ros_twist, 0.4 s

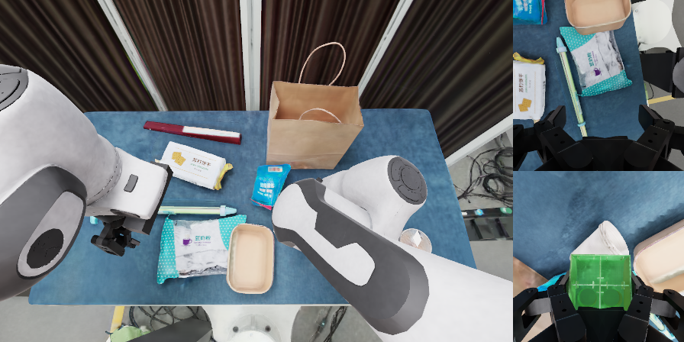R 448 -33 131, 8 34 -94, -90 42 8, 59. L 326 250 295, -3 0 -100, -100 1 3, 85. Camera 248 25 776, 39 8 -92, 20 -98 0

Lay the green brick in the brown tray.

right_twist: {linear: {x: -0.120, y: 0.075, z: -0.028}, angular: {x: 0.15, y: -0.03, z: 0.61}}
right_gripper: {position: 0.020}
left_twist: {linear: {x: 0.000, y: 0.000, z: 0.000}, angular: {x: 0.00, y: 0.00, z: 0.00}}
left_gripper: {position: 0.085}
